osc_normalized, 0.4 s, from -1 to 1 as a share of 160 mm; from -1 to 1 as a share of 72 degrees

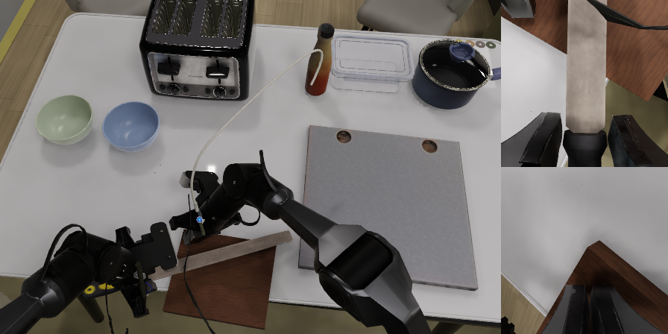R 302 137 36, -21 50 -84, 34 -77 -55, 0. L 208 205 84, 14 -12 -98, -92 -37 -9, 29. Camera 6 3 866, 49 3 -87, 6 -100 0

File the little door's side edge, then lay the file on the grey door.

[0.000, 0.000, 0.000, 0.000, 0.000, 0.000, 1.00, 0.003, 0.004, -0.005, 0.003, -0.003, -0.004, 1.00]
